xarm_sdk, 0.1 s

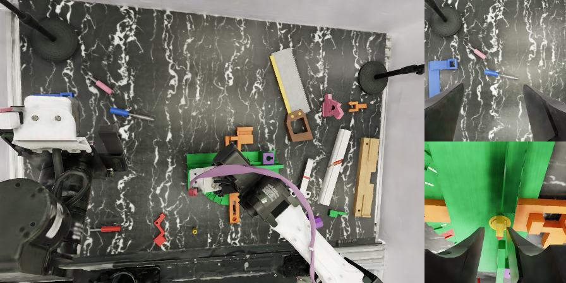R 330 -8 56, -5 14 -99, 100 8 -4, 27. L 453 303 310, 82 0 -58, 1 -100 0, 71. Camera 458 179 723, -6 -18 -98, 2 -98 18
right.set_servo_cartesian([329.8, -8.2, 56.2, -177.5, -8.1, 94.4])
right.set_gripper_position(252)
left.set_servo_cartesian([452.7, 303.4, 310.2, 179.7, -54.9, 0.6])
left.set_gripper_position(660)

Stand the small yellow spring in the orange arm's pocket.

right.set_servo_cartesian([334.3, -11.6, 81.4, -179.5, -9.0, 94.2])
right.set_gripper_position(255)
left.set_servo_cartesian([452.7, 303.4, 310.1, 179.9, -54.9, 0.6])
left.set_gripper_position(669)
